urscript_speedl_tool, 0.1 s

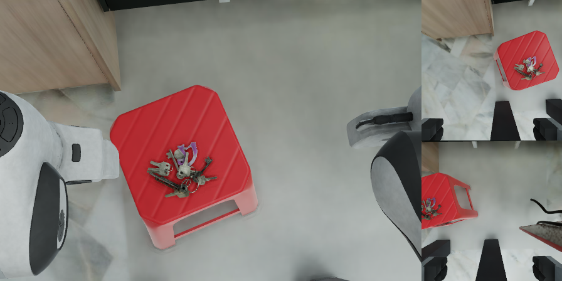R 287 715 158, 0 100 -1, 99 0 11, 78. L -229 713 104, -10 100 0, 99 10 5, 78. Camera 1157, 0 98 21, 100 0 0

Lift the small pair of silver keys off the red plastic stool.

speedl(in_tool([0.000, 0.000, 0.000, 0.00, 0.00, 0.00]), a=5) # right
rq_move(1) # right
speedl(in_tool([0.123, -0.071, 0.147, 0.42, -0.18, 0.88]), a=5) # left
rq_move(0) # left
